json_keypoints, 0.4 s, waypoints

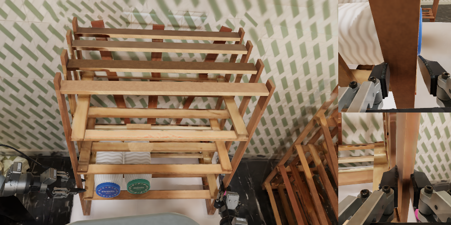R 485 -374 229, 94 -20 -27, -21 -98 0, 15. L 509 150 231, 11 -90 -42, -99 -13 1, 35. Camera 12 -1 1171, 66 -16 -74, -12 -99 11
{"right": {"points": [372.5, -350.2, 261.9, 489.1, -357.3, 229.4, 481.7, -391.7, 229.4]}, "left": {"points": [494.9, 258.1, 281.4, 481.6, 146.5, 231.1, 535.8, 153.8, 230.4]}}

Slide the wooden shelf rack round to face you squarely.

{"right": {"points": [368.4, -351.9, 257.3, 483.8, -366.8, 226.4, 479.6, -386.3, 226.5]}, "left": {"points": [490.3, 258.1, 276.3, 494.4, 148.7, 226.0, 514.2, 151.3, 225.9]}}
